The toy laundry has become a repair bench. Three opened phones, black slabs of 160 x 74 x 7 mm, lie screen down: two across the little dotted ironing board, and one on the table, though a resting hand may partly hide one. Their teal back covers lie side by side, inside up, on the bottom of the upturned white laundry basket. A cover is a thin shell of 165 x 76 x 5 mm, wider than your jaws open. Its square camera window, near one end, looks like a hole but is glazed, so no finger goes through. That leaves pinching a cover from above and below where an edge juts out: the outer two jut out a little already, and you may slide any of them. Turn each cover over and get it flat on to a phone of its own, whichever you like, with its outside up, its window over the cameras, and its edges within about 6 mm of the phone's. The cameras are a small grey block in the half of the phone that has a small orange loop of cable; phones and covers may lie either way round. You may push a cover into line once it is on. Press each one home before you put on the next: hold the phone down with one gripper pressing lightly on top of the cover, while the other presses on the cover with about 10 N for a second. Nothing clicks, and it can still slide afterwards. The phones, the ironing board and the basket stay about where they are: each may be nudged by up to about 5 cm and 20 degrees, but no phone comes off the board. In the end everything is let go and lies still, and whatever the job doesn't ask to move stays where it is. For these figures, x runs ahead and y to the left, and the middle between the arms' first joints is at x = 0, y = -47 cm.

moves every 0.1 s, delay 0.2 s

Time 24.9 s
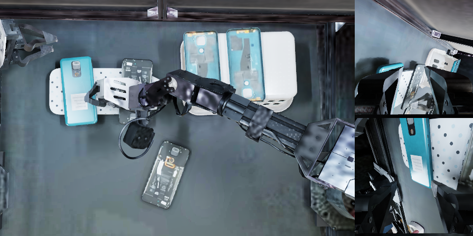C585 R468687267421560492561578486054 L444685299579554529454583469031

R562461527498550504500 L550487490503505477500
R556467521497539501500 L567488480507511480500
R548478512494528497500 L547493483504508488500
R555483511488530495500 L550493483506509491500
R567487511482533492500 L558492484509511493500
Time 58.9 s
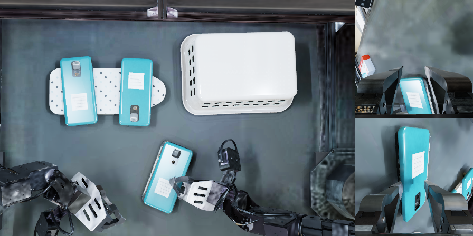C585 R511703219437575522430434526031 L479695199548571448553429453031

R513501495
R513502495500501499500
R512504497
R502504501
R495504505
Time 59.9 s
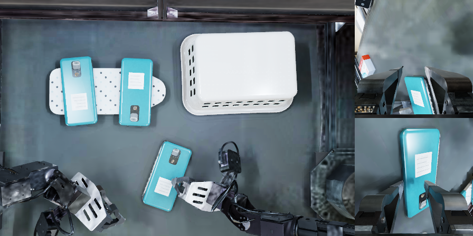C585 R512706218442578523428437529031 L479695199548571448553429453031

R500499501
R501500500500499499500
hold
hold
R499498500
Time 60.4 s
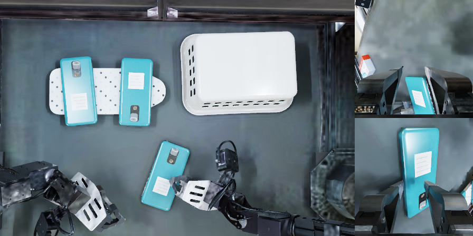C585 R511706219442578523427438529031 L479695199548571448553429453031

hold
R500498500
R499498501
R500498501
R500498502
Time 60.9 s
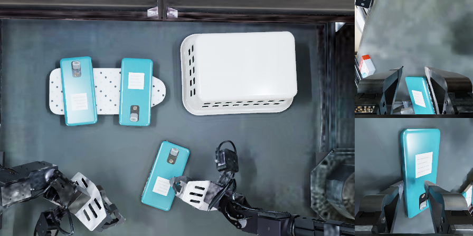C585 R511706218442578523427438528031 L479695199548571448553429453031

hold
hold
R499498500
hold
hold
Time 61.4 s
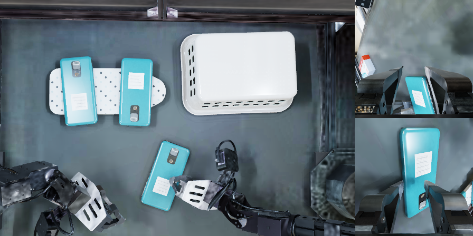C585 R511706219442578523427438528031 L479695199548571448553429453031

hold
R504492498 L509499503501500500500
R507485497 L519498507501499499500
R510479497500501501500 L534496511502498498500
R513479498 L544495515502497498500
R507484505501501500500 L544498514502497498500
R500489514 L539500512502497498500
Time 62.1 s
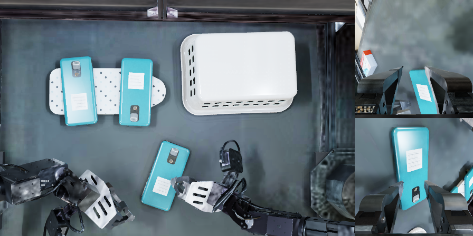C585 R512699219440577523429436529031 L486694202549570449552429452031

R493496525502502499500 L528507509502498499500
R487498533502503500500 L520513507
R487504528 L511516504
R490512521500501498500 L506515502
R494517510 L504514501
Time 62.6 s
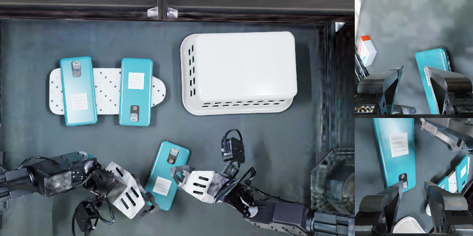C585 R510694228440576527430435529031 L498697206552571452552430452031

R497521505 L503513501
R498518500 L501512500
R499514500 L500511500
R501514500 L500509500
R502515499 L498508501
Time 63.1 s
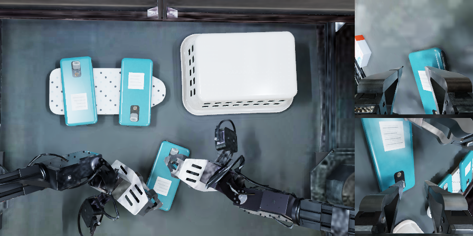C585 R508698232441576527430435530031 L500702207553571453552429452031

R503515500500499497500 L496509500
R503514499500498497500 L495509500
R506516500500499497500 L495508500
R508518500500500497500 L494508500
R511520499501500496500 L495508501
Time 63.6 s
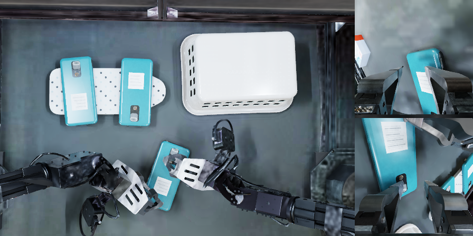C585 R507701232440576527430435530031 L500703207554570452551428452031

R514523499501499496500 L496507501
R514521499501499496500 L495507501
R513519498501498496500 L495507501
R512518497501499495500 L496507501
R512518497500499495500 L496507501
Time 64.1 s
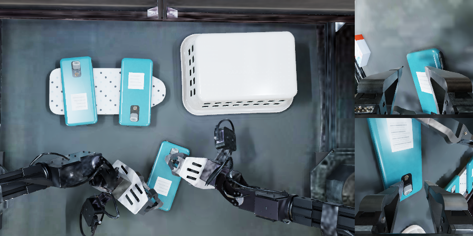C585 R508704232440575527431434531031 L500703207554570452551428452031

R511518498500499495500 L495507500
R512518498500499495500 L496507501
R512518498500500494500 L495507500
R512518498500500494500 L495507500
R511518498499500495500 L495507500
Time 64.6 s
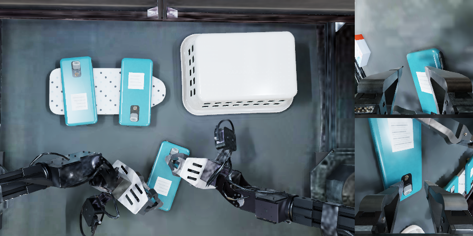C585 R508704232439575528431433529031 L500703207554570453551428453031

R510518497499500495500 L495507500
R510518498499500495500 L495507500
R511517498499500495500 L496507501
R511517498500499495500 L496507501
R511517498499499495500 L495507500
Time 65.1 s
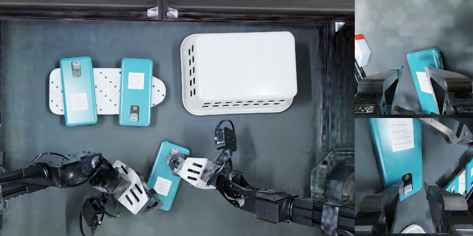C585 R509704232439575528431433530031 L500703207554569453551428453031

R511517498499500495500 L495507500
R511518498499500495500 L495507501
R511518498499500495500 L496507501
R511518498499500495500 L495507501
R511518498500500494500 L496507501
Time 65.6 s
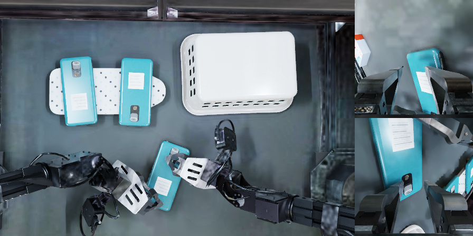C585 R509704232439575528431433529031 L500703207554569453551428453031

R511518498500500494500 L495507500
R511518497499500495500 L496507501
R511518498499500495500 L495507500
R511518497499499495500 L496507501
R511518498499500495500 L496507500
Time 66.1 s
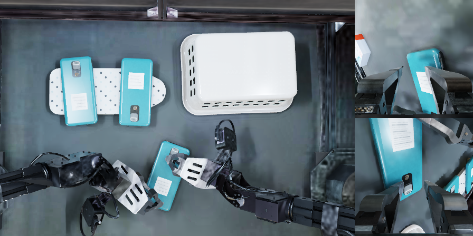C585 R509704232440575528431433529031 L500703207554569453551428453031

R511518498499500495500 L495507500
R514521497499500494500 L496506500
R517524496500500494500 L497505501
R518524496500500494500 L497505500
R517523496499499494500 L496506501
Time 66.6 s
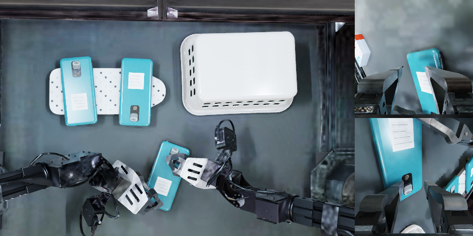C585 R509704232439574528432433530031 L500703207554569453551428453031

R516523496499499493500 L496505500
R516523497499499493500 L496505501
R517523497499500493500 L496505500
R516523496499500493500 L496505500
R516523496499500493500 L496505500
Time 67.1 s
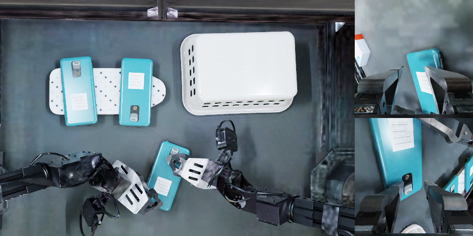C585 R509704232438574528433432529031 L500703207554570453551428453031

R516522497499500493500 L496505500
R516523497499500493500 L496505500
R516522497499499493500 L496505500
R516522497499499493500 L496505500
R516523496499499493500 L496506500
R516523495499499493500 L496505501
R516523496499500493500 L496505500
R516523496499500493500 L496505500
R516522497499499493500 L496505500
R516522497499499493500 L496505500
R516522497499499493500 L496506500
R516523496499499493500 L496505500
R515522496499499493500 L496505500
R516522496499500493500 L496505500
R512518497500500494500 L498497500
R508514498500500494500 L499488501
R502506499499500494500 L499478501
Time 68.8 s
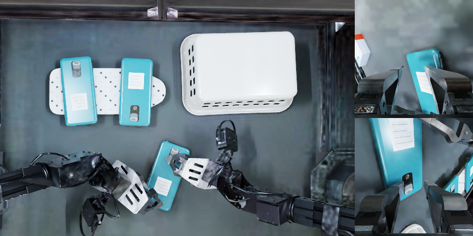C585 R509704232439574528432433529031 L500703207554570453552428453031

R496499499499500495500 L500467502
R497489499498501498500 L497463509502500496500
R497478499 L491468516502500495500
R501470502500503501500 L482476524502499496500
R505469504501504501500 L475482529502498497500
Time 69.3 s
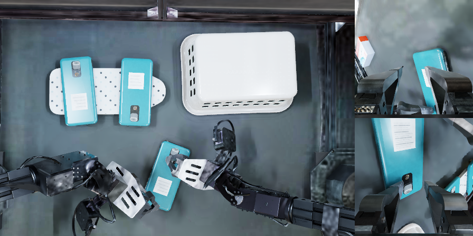C585 R509702232443577528428436528031 L498696207552571453552430452031

R517475508502505500500 L478486524502499498500
R526481511504506498500 L484489518
R531489512505505496500 L491493509
R534495512505505494500 L496495505
R525499508503503495500 L499496503
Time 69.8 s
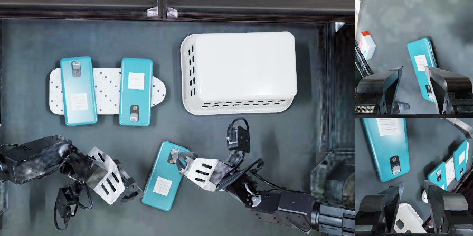C585 R514690235444575534431435530031 L490690216554571455551430451031

R517502505502502496500 L499496503
R509505502 L500495503
R506506501 L500495503
R505506500 L500497503
R504506500 L500498501
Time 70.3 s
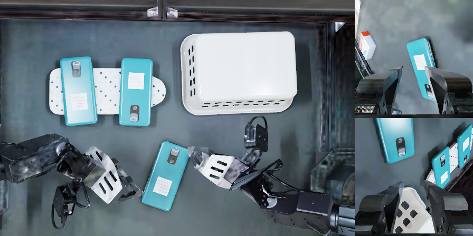C585 R521687238448576539430436531031 L489690216554571455551430451031

R504506499
R504505500
R503505500
R501504499
R501502499
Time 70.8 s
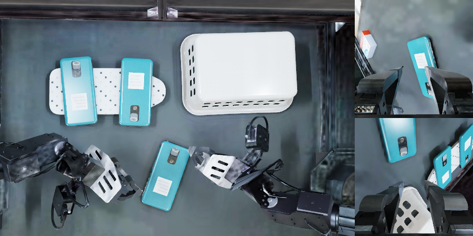C585 R522688238448576539429436531031 L489689216554571455551429451031

R501503499
R501502500
hold
hold
hold
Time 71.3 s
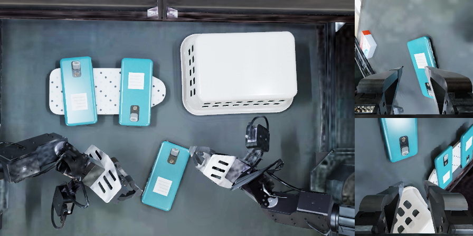C585 R522688238449576540429437530031 L489689216554571455551429451031

hold
hold
hold
hold
hold
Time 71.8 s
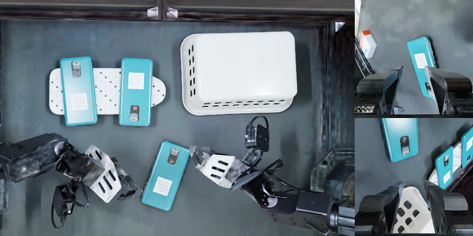C585 R522689238449576540429437530031 L489689216554571455551429451031

hold
hold
hold
hold
hold
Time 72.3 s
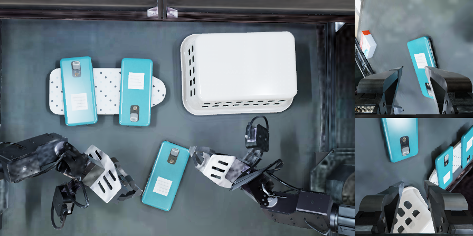C585 R522689238449576539429437530031 L489689216554571455551429451031

done
